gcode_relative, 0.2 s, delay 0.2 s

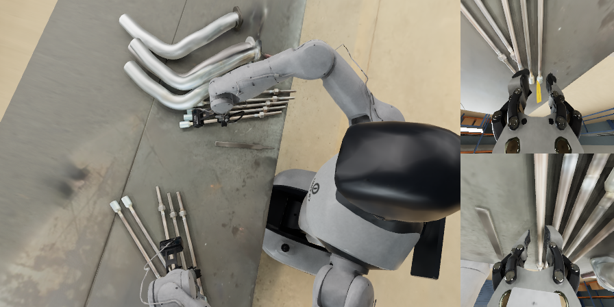R 498 -217 19, 0 0 -100, 46 -89 0, 28. L 410 370 145, 0 0 -100, -82 -57 0, 32. Camera 341 166 1086, 7 -23 -97, -94 -33 1

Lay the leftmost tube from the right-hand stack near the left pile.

T1 G91 G1 X0.9 Y0.3 Z-0.8 A0.0 B-0.1 C-0.1 S27.2
T2 G91 G1 X0.0 Y1.1 Z4.8 A0.0 B0.0 C0.0 S31.8
